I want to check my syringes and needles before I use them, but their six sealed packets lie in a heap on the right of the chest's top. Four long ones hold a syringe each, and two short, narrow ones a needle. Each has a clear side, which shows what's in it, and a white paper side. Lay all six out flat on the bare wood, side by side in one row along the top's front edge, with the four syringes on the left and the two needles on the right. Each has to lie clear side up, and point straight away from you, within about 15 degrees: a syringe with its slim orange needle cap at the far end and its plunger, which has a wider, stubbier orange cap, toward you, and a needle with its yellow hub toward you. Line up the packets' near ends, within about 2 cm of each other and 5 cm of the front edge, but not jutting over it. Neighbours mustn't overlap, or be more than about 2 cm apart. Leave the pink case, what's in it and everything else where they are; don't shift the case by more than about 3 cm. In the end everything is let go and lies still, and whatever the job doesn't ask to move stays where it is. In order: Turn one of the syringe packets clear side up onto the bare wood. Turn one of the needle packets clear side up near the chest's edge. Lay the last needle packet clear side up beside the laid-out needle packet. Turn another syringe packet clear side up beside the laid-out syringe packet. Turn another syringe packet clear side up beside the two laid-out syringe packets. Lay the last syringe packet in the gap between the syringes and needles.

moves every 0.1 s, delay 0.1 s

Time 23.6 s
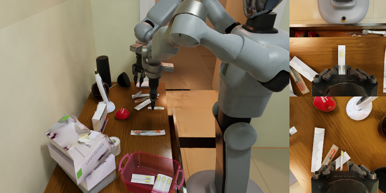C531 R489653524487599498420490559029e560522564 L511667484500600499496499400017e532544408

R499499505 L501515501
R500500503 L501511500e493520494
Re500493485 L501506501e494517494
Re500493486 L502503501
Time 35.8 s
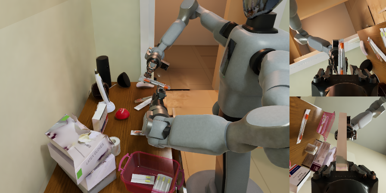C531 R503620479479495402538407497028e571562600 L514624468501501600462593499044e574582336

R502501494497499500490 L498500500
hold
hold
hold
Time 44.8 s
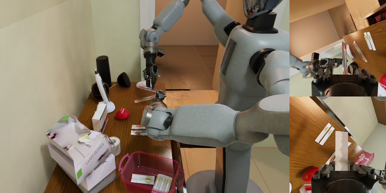C531 R510637488500556417554430453033e567535585 L511627463500518598461590483044e576574336

R509475480467505490490 L484486511511500499505e476499512
R508476481467504490490 L485490509509500498505
R507480483471503491490 L488491507508500498500
R507483485474501492490e486541507 L490493506506500499500
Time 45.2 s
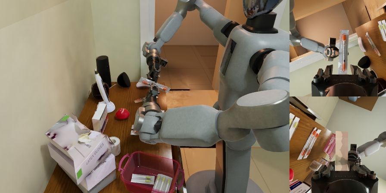C531 R513626480499513401541410488033e566551593 L506621467501503600463593497048e568574339

R504491491485500496490e492526504 L495497503503500500500
R500499498496501498490 L498499501
R498498500
hold
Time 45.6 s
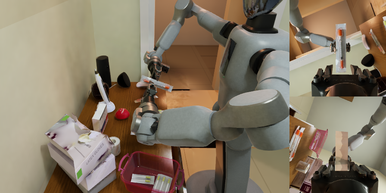C531 R514624478499501400537407499033e563558594 L505620468501501600463593500049e565575341

hold
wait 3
L501500513501499499500
L503500526501498499500
L506500532
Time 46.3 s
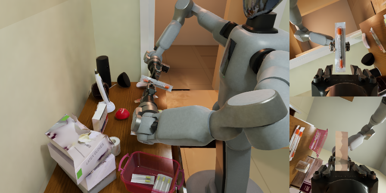C531 R514624478499501400537407499033e563558594 L504620472498500600463593499049e564575342

L504499530
L502499517e493506504
L502499505e500506499
L500500499500499500460
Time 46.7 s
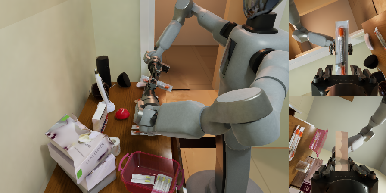C531 R514624478499501400537407499033e563558594 L505620480499500600463593500049e560576344

L500501499500500500460
L500501499500500500461
L500500499500500500467
L500500500500500500467
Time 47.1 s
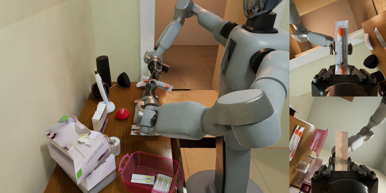C531 R514624478499501400537407499033e563558595 L505620480499500600463593500033e560577344

L500500500500500500467
R500501500500500500516
R500501500500500500516
R500500500500500500515
R501500500500500500505
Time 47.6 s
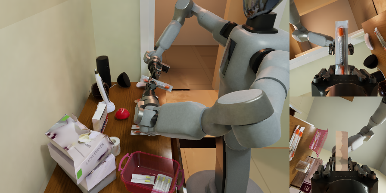C531 R514624478499501400537407499047e563558595 L505620480499500600463593500033e560577344

hold
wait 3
R500500511
R500500523
R498500529
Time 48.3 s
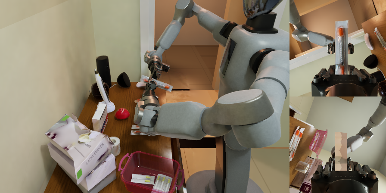C531 R515624483500500400537407499047e566558596 L505620480499500600463593500033e560577344

R497500529
R498500518
R498500507
R500500500
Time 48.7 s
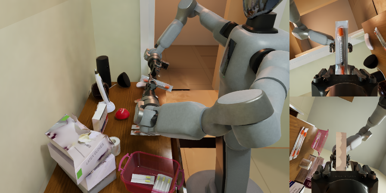C531 R514624489499501400537407499047e570558598 L505620480499500600463593500033e560576344

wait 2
R498505505507500500500 L498509497490500498490
R496510510514500500500 L495518495480499496490
R493512515520500501500 L493519493474499495490
R493516517524500501500 L496524493470499493490
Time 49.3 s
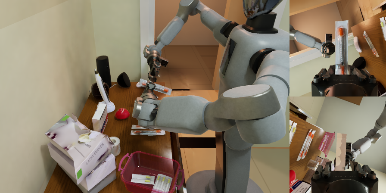C531 R513628493499518402537409483047e572552598 L503627478498525597469592476033e561570344

R492516517526499502493 L495524493468498494490
R493515517526499502493 L496524494468498494490e485468519
R493516518526499502492 L495526493468497495490e479465528
R493516518525499501495 L494525493468497495490
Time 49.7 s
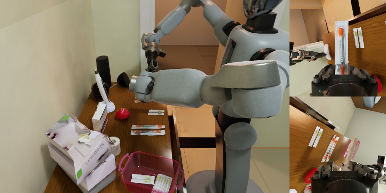C531 R510637501499557418538424447040e574537590 L501640474499570571481570431033e555554355

R493517518525499501494e491456462 L492525492468496496490
R493517518526499501500e488454453 L490526490467495497490
R494518520527499501495 L490527489467494498490e471471562
R495518520527499500500 L489527490467494498490e470483567
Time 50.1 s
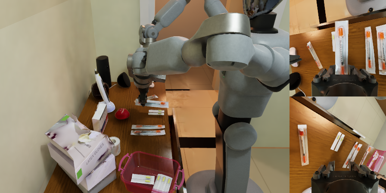C531 R506645509499583444539449423034e570522573 L498652470500595531491530405033e543541378

R495518519526499500495e483467439 L491532493470494498490
R494518518526499500500e481470431 L490538494472494500490
R493519521527499500494 L493539494484496500490e477523537
R494518520527498500500 L496536499495498500490e482534505
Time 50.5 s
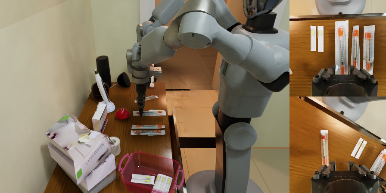C531 R504652518499598478540480410028e564513552 L496666467500600500497500400033e534542397

R494516517523498500495 L497524498
R495513513519498500500e485503469 L500512502
R497508507510499500500e491504490 L498503502
R500503498 L500502501e498505497
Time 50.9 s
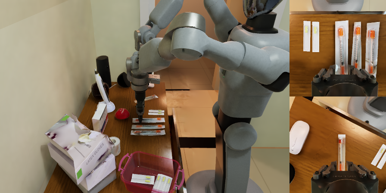C531 R502656522499600499541500409025e560512540 L495671467501600500498500400033e531548398

Le499505497
hold
hold
hold
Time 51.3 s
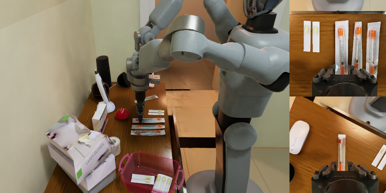C531 R502656522499600499541500409025e558514540 L495671467500600500498500400033e531549397

hold
R499514500 L500500500500500500514
R499527500 L500500500500500500507
R502535501501500498500e477524515 L500484500500500500506
R501535502e477527520 L500469500
R501524498 L507457495511505501505e518497448
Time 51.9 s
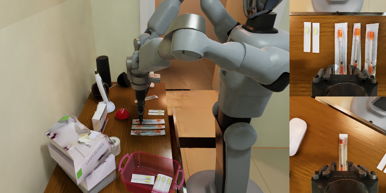C531 R502668522499600500541500409025e553519542 L495666467501600500498500400040e534549390

R501512499 L517457487521509501505e531509413
R499503500500500500490 L528468479528510501510
R500502500500500500490e499505512 L536477483531513503508
R500501500500500500478e500505514 L538483479532512504512
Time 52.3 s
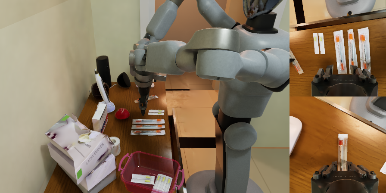C531 R502671522500600500541500409017e549523545 L502651460499593536483535408049e551554361

R501500499499500500483 L538483480532512505509
R500500500500500500488 L537482479531511506513
R501500501500500500489 L535481479532510507509
R500487501500500500489 L533482479530509507510e566518473
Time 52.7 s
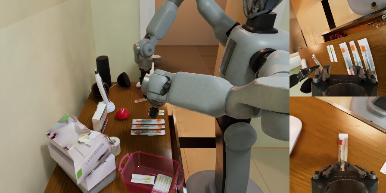C531 R502671522500600500541500409012e551522547 L514644453499570571465566434063e578569336

R500475501 L532484477529507506506e564534476
R498468500 L520491486518504504500e538523487
R499468499 L505499494505500500500
R499480499
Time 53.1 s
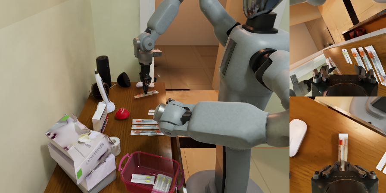C531 R502661523500600500541500409012e555519548 L522640447500550587457578455069e593575330

R498492498
hold
hold
hold
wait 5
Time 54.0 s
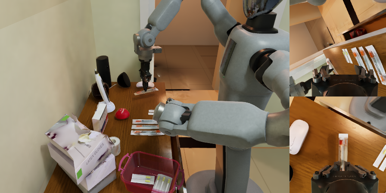C531 R502659521498600499540500408012e557516545 L522640447500550586458578455069e593574330

R501501485499504504490
R502502469498508508490
R508501452499510505490
R511499442499513502490e492502481
R508499436500515499490e485509483
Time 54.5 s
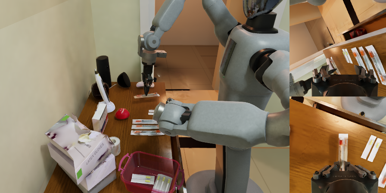C531 R503658505491600499525501403012e556515537 L522640447500550586458578455069e593574330

R511501433499517496490
R506507439500516495490
R505514447501515494490e471527480
R501526471501509496490e466536505
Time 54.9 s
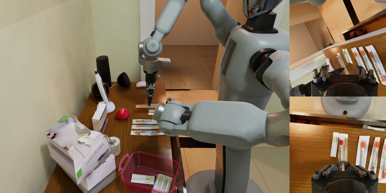C531 R507661481498600501500501400013e549520528 L522640447500550586458578455069e593574330

R501534486498502498490
R501526499
R502515500e486522518
R499506500e490516518
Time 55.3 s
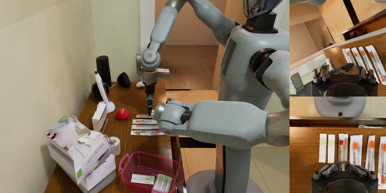C531 R507670478500600500498500400013e541529530 L522640447500550586458578455069e593574330

R502503498
hold
hold
hold
